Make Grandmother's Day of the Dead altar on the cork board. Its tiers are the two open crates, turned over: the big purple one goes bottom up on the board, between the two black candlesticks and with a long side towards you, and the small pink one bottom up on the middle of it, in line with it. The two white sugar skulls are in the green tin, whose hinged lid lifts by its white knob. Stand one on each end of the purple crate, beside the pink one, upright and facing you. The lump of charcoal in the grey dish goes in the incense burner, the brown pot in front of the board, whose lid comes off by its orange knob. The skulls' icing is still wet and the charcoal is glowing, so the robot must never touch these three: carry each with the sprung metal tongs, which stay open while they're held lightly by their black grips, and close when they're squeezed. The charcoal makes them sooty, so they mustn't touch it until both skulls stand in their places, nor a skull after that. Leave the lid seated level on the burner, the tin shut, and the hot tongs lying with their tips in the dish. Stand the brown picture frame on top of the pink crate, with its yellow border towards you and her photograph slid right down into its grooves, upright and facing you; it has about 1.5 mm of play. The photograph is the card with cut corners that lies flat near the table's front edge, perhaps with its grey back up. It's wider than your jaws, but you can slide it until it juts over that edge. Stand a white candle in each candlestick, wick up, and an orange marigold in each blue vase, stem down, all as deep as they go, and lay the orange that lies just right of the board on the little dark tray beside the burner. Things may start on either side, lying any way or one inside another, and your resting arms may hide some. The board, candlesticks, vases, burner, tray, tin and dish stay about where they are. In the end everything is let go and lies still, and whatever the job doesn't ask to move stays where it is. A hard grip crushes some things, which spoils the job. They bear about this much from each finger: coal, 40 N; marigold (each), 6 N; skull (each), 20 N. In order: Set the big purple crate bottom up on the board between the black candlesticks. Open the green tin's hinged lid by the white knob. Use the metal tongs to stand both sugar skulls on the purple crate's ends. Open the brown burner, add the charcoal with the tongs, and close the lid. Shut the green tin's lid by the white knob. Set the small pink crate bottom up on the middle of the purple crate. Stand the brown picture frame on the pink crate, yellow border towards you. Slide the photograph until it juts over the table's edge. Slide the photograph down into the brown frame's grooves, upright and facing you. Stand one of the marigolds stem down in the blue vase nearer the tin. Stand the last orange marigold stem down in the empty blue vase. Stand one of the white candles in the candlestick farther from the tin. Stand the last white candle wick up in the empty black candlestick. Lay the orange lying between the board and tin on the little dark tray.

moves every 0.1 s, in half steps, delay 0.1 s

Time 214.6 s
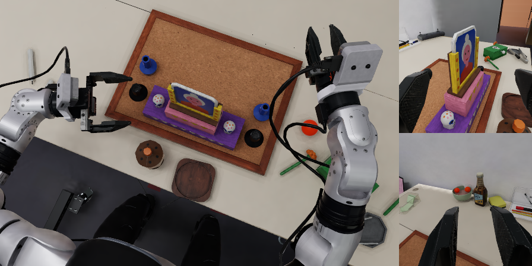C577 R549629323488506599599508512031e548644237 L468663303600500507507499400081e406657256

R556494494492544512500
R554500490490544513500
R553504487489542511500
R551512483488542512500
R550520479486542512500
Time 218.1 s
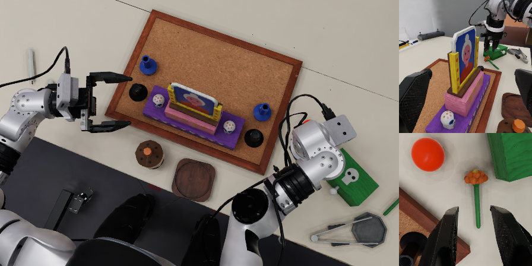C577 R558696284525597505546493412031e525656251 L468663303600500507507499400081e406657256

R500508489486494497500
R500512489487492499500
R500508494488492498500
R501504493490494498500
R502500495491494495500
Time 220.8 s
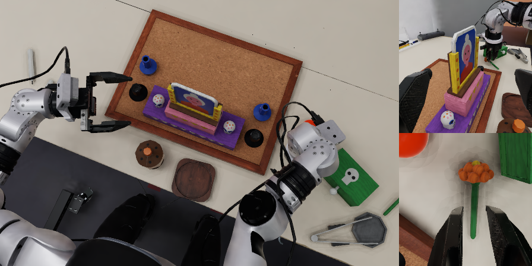C577 R558707281523597496551485416022e528656250 L468663303600500507507499400081e406657256

R505518496
R502518495
R503512497
R503506497
R501504497
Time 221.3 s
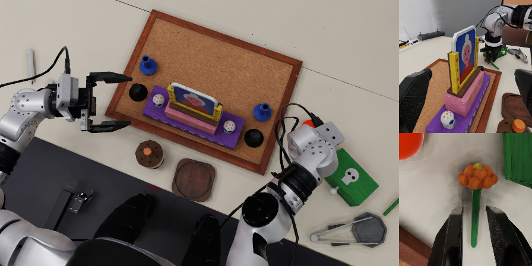C577 R559710281523597496551485416022e529657249 L468663303600500507507499400081e406657256

hold
R501504497
hold
hold
hold
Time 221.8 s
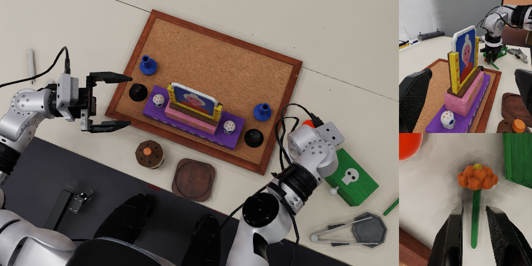C577 R559710280523597496551485415022e530657249 L468663303600500507507499400081e406657256

hold
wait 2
R500500500500500500485
R500500500500500500485
R500500500500500500493
hold
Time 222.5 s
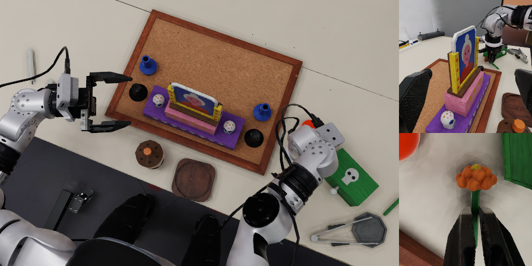C577 R559710280523597496551484415007e529657249 L468663303600500507507499400081e406657256

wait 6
R500472504502498499500
R501444508504496498500
R506436524515492494500
R505444537524488494500
R509458548531484491500
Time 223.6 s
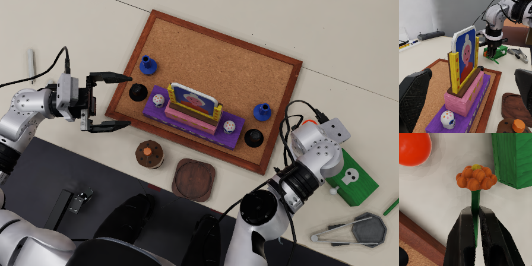C577 R560702283525597502553488416007e528656250 L468663303600500507507499400081e406657256

R511464558536482487500
R510472561540478486500
R509474559541476485500
R505472559541474485500
R504468557541474485500
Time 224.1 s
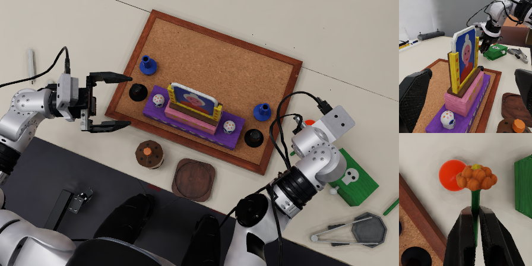C577 R562699292530591528563504422007e528660248 L468663303600500507507499400081e406657256

R501468554543474484500
R499468550543472484500
R497466549542472482500
R495464550542470482500
R490464548541470483500
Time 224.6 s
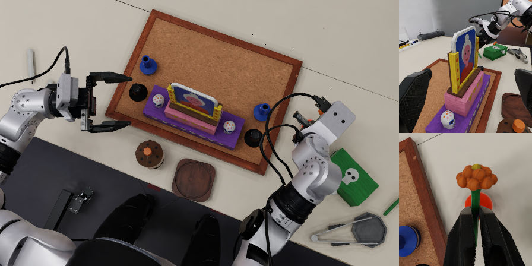C577 R564695302531573560578517440007e531668241 L468663303600500507507499400081e406657256

R489464546541470485500
R485464543541468485500
R486466540540468486500
R485464537539468484500
R488464533539470484500
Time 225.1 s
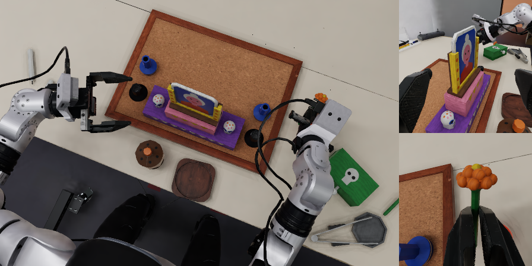C577 R561689310520551584592521465007e535672234 L468663303600500507507499400081e406657256

R489468526537470485500
R489468526535468485500
R488468522533468486500
R488470518533468486500
R486470514534468488500
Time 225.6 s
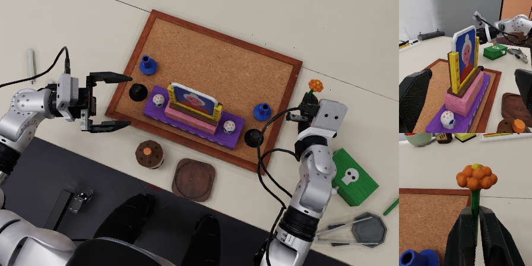C577 R558685315504529596598517491007e538673230 L468663303600500507507499400081e406657256

R488472512534466488500
R486470508532466489500
R486466504534466488500
R487472499528472490500
R491478493524480494500
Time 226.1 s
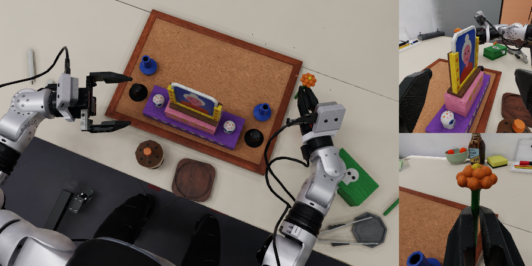C577 R554680317477506597597506523007e539670233 L468663303600500507507499400081e406657256

R491480493520482496500
R491478495520484496500
R495482498514492498500
R501490497507498501500
R502488499
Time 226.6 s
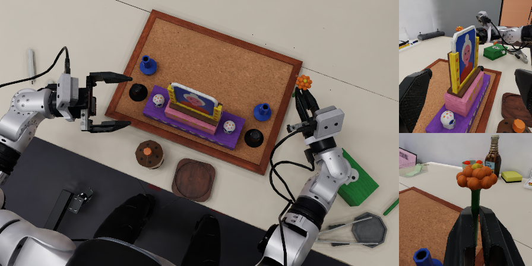C577 R552679316467499595595501533007e539666237 L468663303600500507507499400081e406657256

R503488501
R505486502
R505488502
R503488501
R501492502
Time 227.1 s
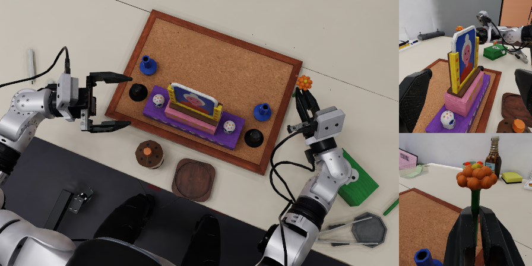C577 R552678316468498595595501533007e539666236 L468663303600500507507499400081e406657256

R498494501
hold
hold
hold
hold
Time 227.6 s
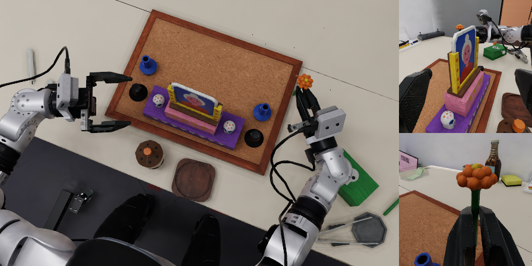C577 R552677316467497594594501533007e539667235 L468663303600500507507499400081e406657256

hold
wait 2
R477504492
R459506485497500499500
R456496488
R458484494
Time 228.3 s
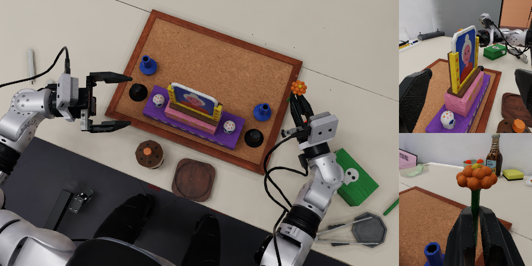C577 R547679314468498595595502532007e537673230 L468663303600500507507499400081e406657256

R465494493501500497500
R465500489
R469498493
R481498495
R486502497498500496500
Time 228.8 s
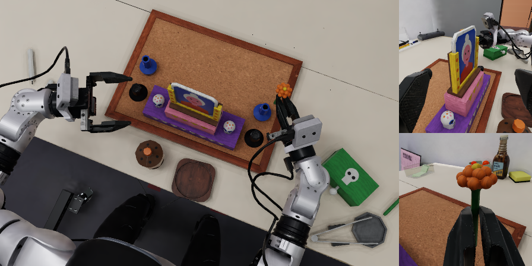C577 R541679312468498595595501532007e536677226 L468663303600500507507499400081e406657256

R487508495
R484510494
R484510494
R485508495
R488508496
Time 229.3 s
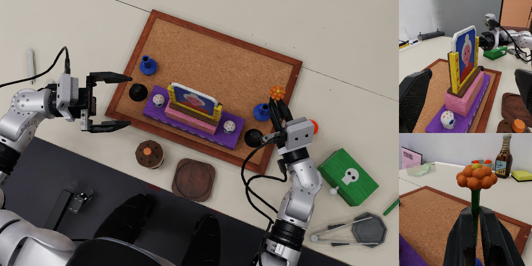C577 R538680311468499595595501532007e534679224 L468663303600500507507499400081e406657256

R493506499
R497506499
R499504498
R499504498
R499504498
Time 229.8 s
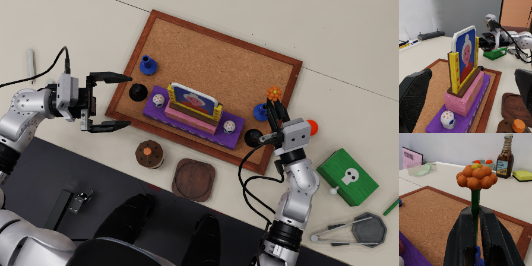C577 R537680311468498595595501532007e534679223 L468663303600500507507499400081e406657256

R500506500
R500504500
hold
hold
hold
